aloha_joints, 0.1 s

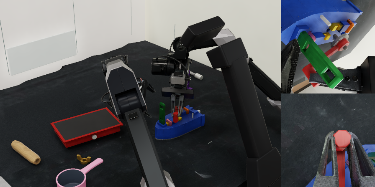R joints 40 121 -127 77 32 -91, 288 -11 109, -45 59 -66, 79 61 0, 16. L joints -32 113 -119 52 -25 -61, 382 16 119, -5 -72 -70, 49 -63 61, 93. Camera -491 881 843, 64 -60 -49, -68 -73 0
[-0.550, 1.966, -2.073, 0.912, -0.436, -1.060, 0.99, 0.697, 2.110, -2.224, 1.340, 0.555, -1.594, 0.17]

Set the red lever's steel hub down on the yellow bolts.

[-0.550, 1.966, -2.073, 0.912, -0.436, -1.060, 1.00, 0.681, 2.128, -2.243, 1.361, 0.585, -1.624, 0.00]
